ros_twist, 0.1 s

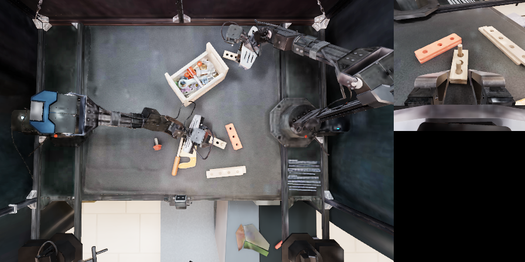R 274 -232 27, 9 32 -94, -94 33 2, 27. L -75 -126 14, -28 -82 -50, -95 32 1, 27. Camera -65 -60 817, 4 0 -100, 0 -100 0

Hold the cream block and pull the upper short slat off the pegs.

right_twist: {linear: {x: -0.002, y: 0.000, z: -0.013}, angular: {x: 0.00, y: 0.00, z: 0.00}}
right_gripper: {position: 0.014}
left_twist: {linear: {x: 0.000, y: 0.000, z: 0.000}, angular: {x: 0.00, y: 0.00, z: 0.00}}
left_gripper: {position: 0.014}
